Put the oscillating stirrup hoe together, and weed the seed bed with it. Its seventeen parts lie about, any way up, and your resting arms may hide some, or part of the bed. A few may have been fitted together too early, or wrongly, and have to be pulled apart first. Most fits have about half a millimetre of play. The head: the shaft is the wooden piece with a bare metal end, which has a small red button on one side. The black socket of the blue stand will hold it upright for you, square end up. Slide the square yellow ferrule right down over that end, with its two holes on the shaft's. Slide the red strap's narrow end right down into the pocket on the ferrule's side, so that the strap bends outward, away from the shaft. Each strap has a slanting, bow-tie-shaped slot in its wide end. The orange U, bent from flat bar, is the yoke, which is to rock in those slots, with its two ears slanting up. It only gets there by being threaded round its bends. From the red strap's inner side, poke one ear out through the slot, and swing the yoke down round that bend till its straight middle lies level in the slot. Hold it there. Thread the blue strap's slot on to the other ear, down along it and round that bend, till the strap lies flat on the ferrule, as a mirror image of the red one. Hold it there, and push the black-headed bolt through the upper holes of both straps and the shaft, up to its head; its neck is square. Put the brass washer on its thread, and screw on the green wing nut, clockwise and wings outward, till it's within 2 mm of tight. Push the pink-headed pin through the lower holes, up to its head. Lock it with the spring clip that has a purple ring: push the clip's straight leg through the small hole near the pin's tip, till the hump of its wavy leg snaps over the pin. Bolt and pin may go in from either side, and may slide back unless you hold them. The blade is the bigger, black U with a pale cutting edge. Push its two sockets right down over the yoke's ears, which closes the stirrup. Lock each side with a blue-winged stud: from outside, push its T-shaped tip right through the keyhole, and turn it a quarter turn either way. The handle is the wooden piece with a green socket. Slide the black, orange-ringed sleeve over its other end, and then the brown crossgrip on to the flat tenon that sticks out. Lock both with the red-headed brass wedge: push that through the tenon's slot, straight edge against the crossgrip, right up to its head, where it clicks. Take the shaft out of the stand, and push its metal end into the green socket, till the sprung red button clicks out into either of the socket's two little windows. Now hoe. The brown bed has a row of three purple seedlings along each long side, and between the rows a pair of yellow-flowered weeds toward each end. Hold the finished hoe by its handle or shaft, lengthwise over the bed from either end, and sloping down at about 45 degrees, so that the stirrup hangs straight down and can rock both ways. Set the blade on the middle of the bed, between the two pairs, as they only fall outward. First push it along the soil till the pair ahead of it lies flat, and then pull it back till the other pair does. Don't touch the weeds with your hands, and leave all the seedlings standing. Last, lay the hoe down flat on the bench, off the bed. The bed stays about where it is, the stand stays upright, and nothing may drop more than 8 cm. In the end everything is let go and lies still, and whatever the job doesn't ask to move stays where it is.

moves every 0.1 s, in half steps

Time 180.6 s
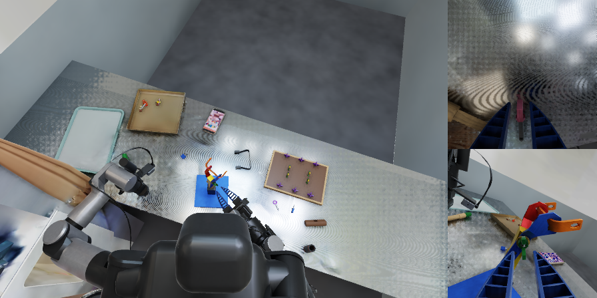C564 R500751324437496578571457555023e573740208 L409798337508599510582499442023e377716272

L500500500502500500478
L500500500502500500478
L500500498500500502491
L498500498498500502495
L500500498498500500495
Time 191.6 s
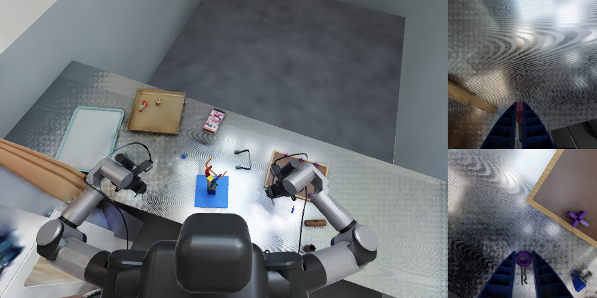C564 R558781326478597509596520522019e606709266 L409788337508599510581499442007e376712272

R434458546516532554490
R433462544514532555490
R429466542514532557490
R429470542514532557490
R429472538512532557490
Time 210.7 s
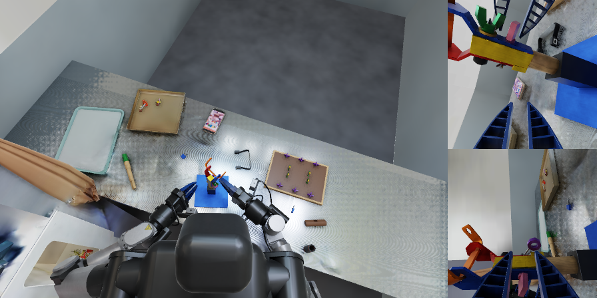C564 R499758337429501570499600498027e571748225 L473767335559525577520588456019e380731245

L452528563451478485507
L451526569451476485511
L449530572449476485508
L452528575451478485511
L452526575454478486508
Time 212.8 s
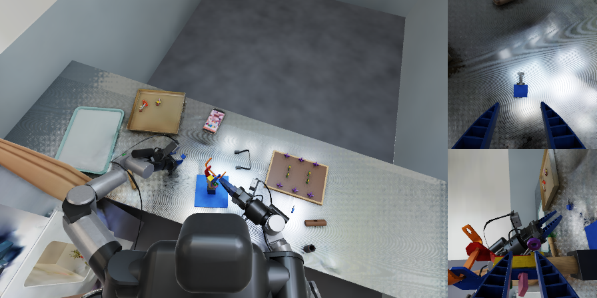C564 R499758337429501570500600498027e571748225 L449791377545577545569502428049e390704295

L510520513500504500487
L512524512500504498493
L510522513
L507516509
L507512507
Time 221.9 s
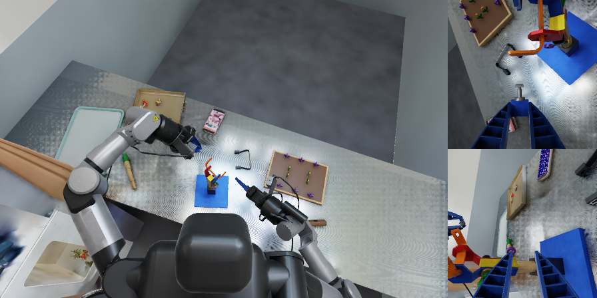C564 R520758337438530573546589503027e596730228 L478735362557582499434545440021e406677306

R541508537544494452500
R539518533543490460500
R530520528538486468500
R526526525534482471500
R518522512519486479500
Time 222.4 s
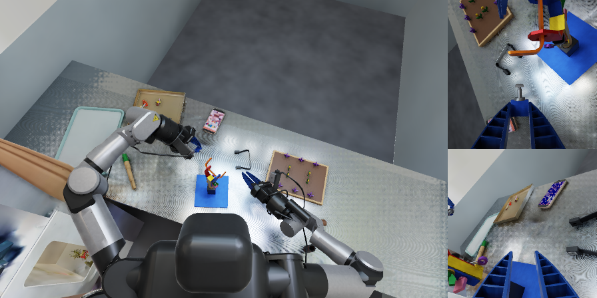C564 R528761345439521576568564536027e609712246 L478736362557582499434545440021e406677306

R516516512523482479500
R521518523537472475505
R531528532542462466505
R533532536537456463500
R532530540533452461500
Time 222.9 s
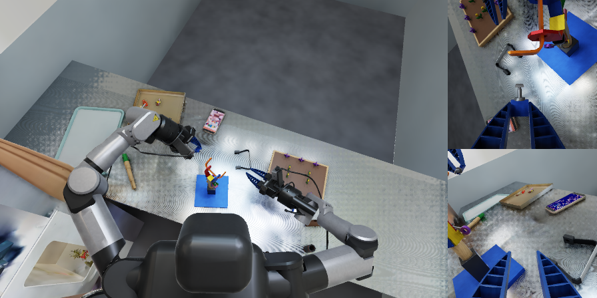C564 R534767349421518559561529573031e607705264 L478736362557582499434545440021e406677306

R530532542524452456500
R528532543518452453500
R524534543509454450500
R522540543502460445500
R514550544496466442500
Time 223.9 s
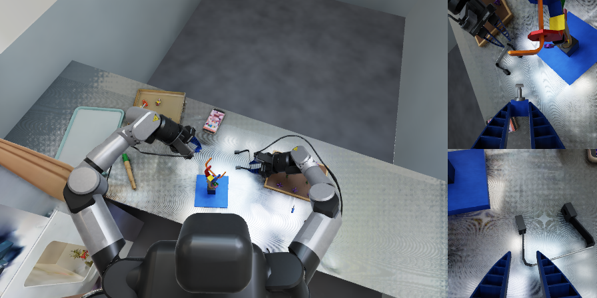C564 R538791363431570517522498597031e585703296 L478736362557582499434545440021e406677306

hold
hold
hold
R488514502500500500488
R480522505500500500488
R476524503498500500493
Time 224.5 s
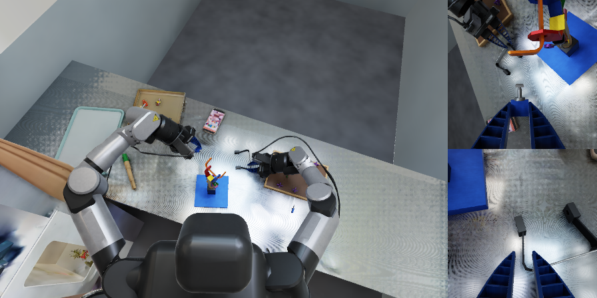C564 R536793364431570517523499597020e583705297 L478736362557582499434545440021e406677306

R482518504
R488512504
R492510501
R490510501
R488510502
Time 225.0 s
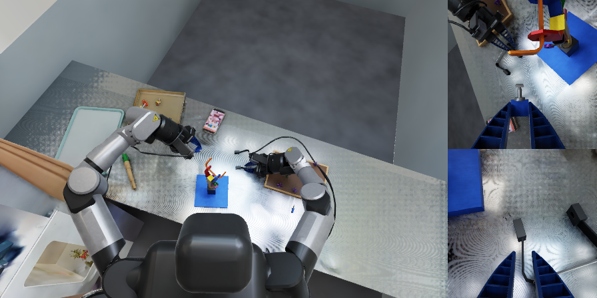C564 R533797364431570517523499597020e580708298 L478736362557582499434545440021e406677306

R488508502
R492508501
R492506503
R492506503
R494502501
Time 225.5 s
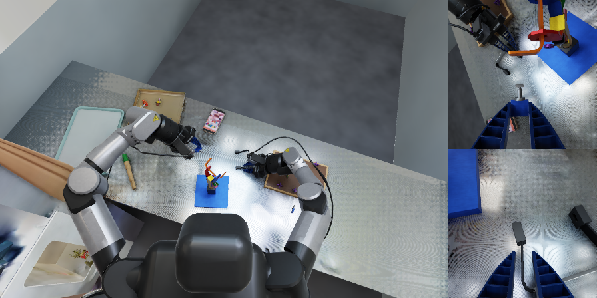C564 R531798365431571517523499597020e578709299 L478736362557582499434545440021e406677306

hold
hold
hold
hold
R496498501
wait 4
R500498500500500500481
R500500500500500500481
R502500502502500500493
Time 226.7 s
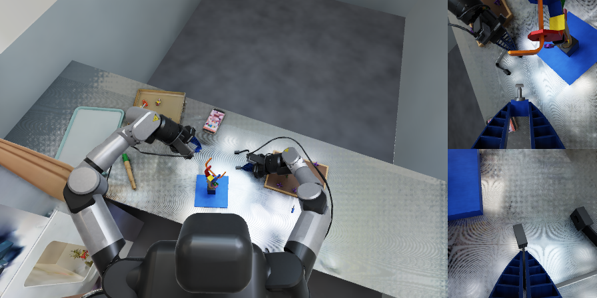C564 R530798365431570517523499597003e578709299 L478736362557582499434545440021e406677306

hold
hold
hold
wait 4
R500488500
R500478500
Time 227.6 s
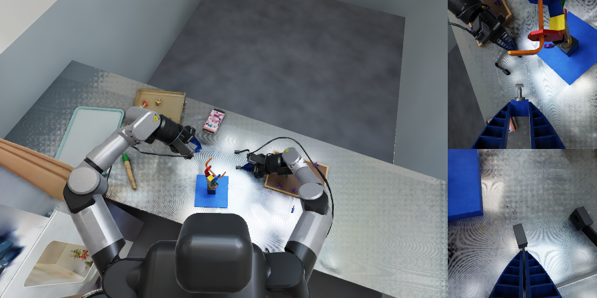C564 R531797365431570517523499597003e579708298 L478736362557582499434545440021e406677306

R500454502
R500438500
R500456502
R500486500
hold
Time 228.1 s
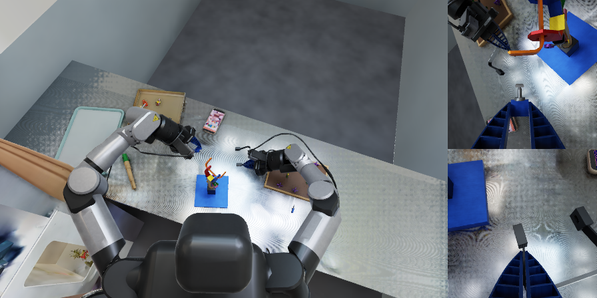C564 R531788365431570517523498597003e584700298 L478736362557582499434545440021e406677306

hold
hold
R498470498499496496499
R497442494501490494499
R491408493507480489499
R488394486508472483499
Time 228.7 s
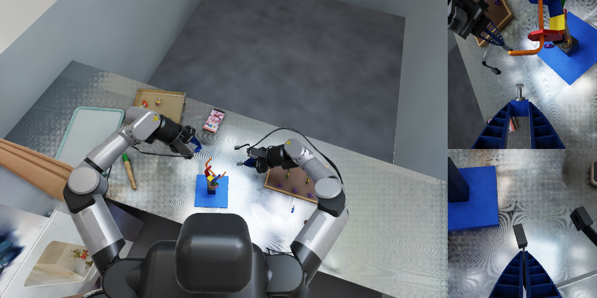C564 R530776362435575511513496599003e586690298 L478736362557582499434545440021e406677306

R484384484511466480499
R483386482511464480499
R483388478511464480499e495436495
R481388480511464480499e491442495
R473386478511464480499
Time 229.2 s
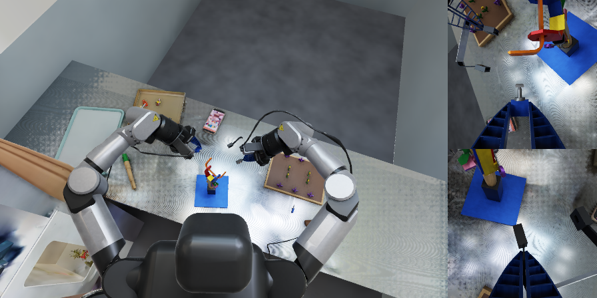C564 R527749356449586499479488597003e585671297 L478736362557582499434545440021e406677306

R472390476513462478499
R465396466513460478499
R460402459513460478499
R456448460508476487499
R454492462503490495499
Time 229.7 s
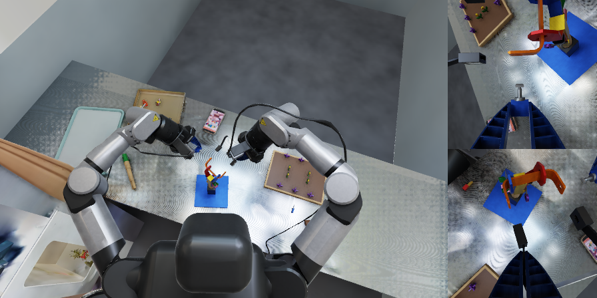C564 R518729347464593495451486586003e578658296 L478736362557582499434545440021e406677306

R478508475
R495500493
hold
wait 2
R497502496
R493504493
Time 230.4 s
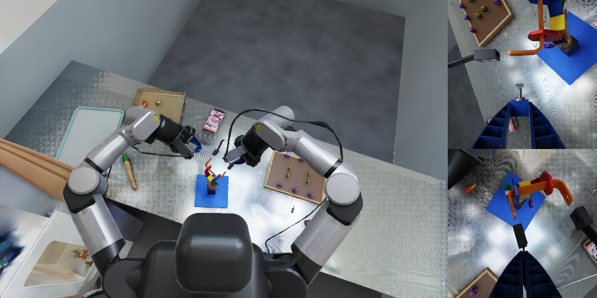C564 R516730344465593494450486585003e578657296 L478736362557582499434545440021e406677306

R491506491
R491506491502502500499
R495504495
hold
hold
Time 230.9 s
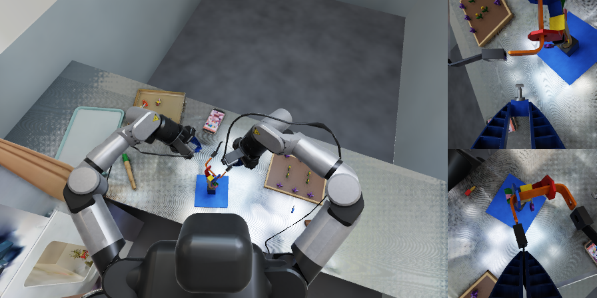C564 R514731343465593495451486586003e579657295 L478736362557582499434545440021e406677306

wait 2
R495502497
R493504493
R495504495
R495504495500498498499
R491506493
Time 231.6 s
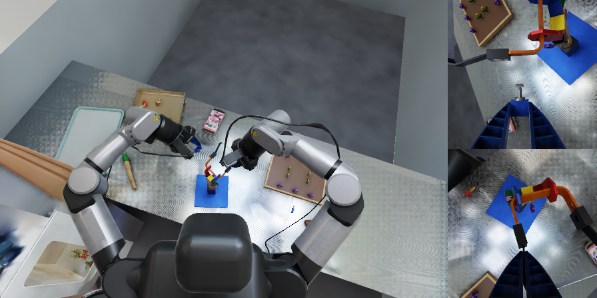C564 R513732342465594495450486586003e579657295 L478736362557582499434545440021e406677306

R491504493
R497504496
Re503510504
hold
hold
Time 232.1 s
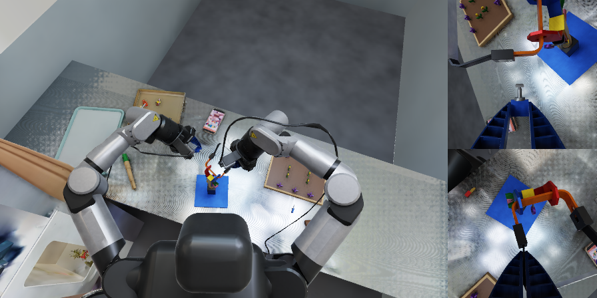C564 R512732342465594495450486585003e579658296 L478736362557582499434545440021e406677306

hold
hold
R497504496
R493506495498500500499
R491506493
R491506491498498502499
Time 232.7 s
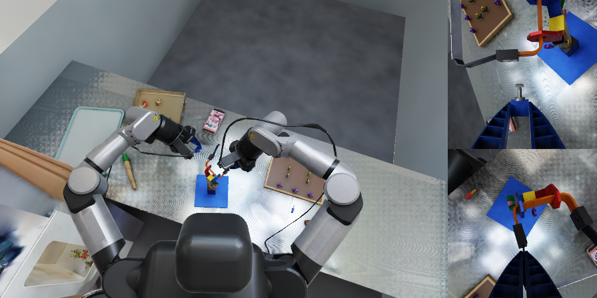C564 R511733341465594494450486585003e579658296 L478736362557582499434545440021e406677306

R491508491
R491508493
R495504495
hold
hold
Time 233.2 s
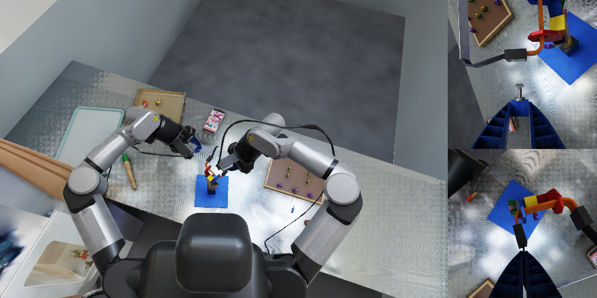C564 R510734339464593494449486585003e579658296 L478736362557582499434545440021e406677306

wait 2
L507500491
L514500486500496500490
L514500484
L507498491
L505498495
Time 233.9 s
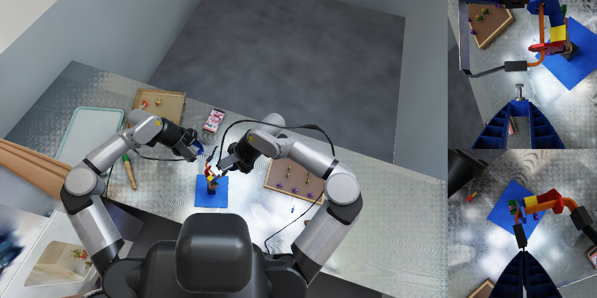C564 R510734339464593494449486585003e579658296 L481736359557582500435545438021e404676305

L507498495
L507498493500498500490
L507498493
L507500493
L507498493
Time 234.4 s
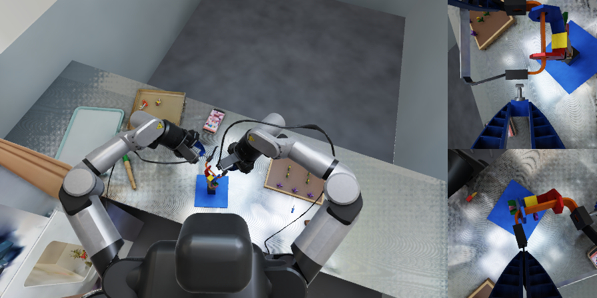C564 R510734339464593494449486585003e579658296 L483736357557582500436545437021e403675304

L503498495
hold
hold
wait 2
L504500497
L505500495
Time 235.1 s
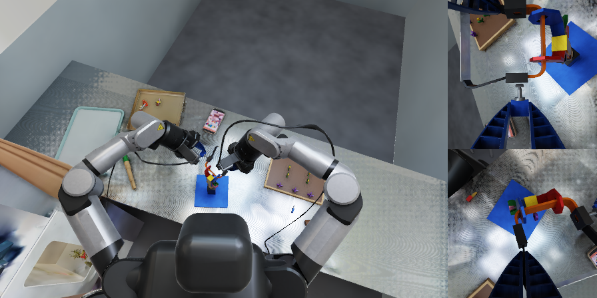C564 R510734339464593494449486585003e579658296 L483736357557582500436545437021e403675304

L507500493
L505500493
L505500493
L503502495
L503502495
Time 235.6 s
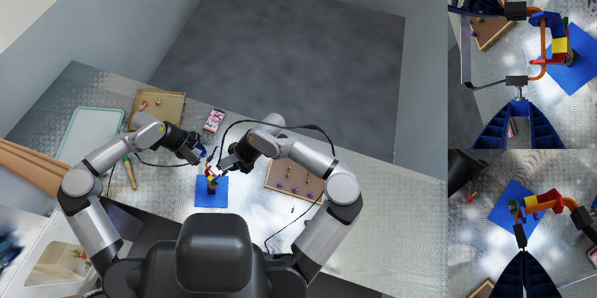C564 R510734339464593494449486585003e579658296 L484735356557582501436545437021e403675304

L503502495
L503502495
L504502497
L504502497
L504502497
L502502498
L501502496
L502500498
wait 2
L505502495
L507502493500500502490
L507502493
L505502493
L505502493502498502490
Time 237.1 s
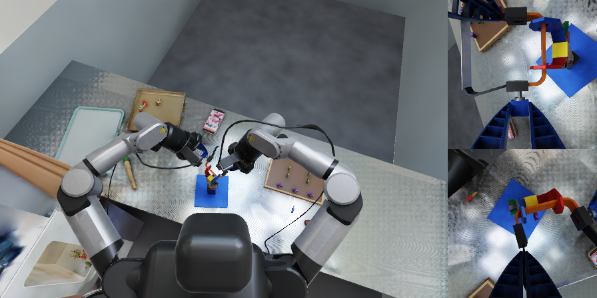C564 R510734339465593494449486585003e579658296 L485735355556583502436545437021e403674304

L505502495
L503502495
L503502495
L503502495
L503502495
L503502495
L503502495
L503502495
L503502495
L503502495
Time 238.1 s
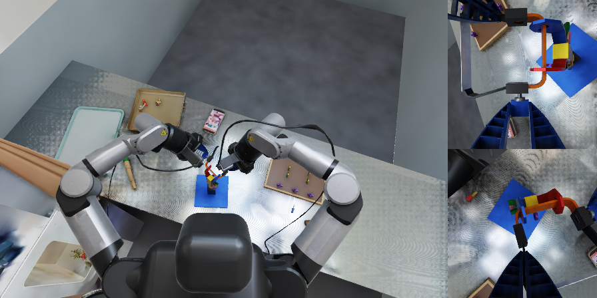C564 R510734339465593494449486585003e579658296 L486735355556583503436545437021e403673304

hold
hold
hold
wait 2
L502500498498502500490
L505502495
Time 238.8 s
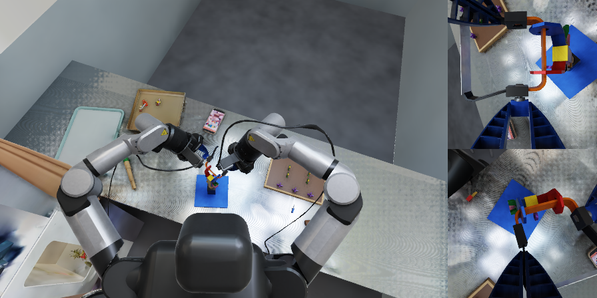C564 R510734339465593494449486585003e579658296 L486736354556583501436544437021e403674304

L505502495
L502500498
hold
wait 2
L500500500512500488490
L502500502527500474490
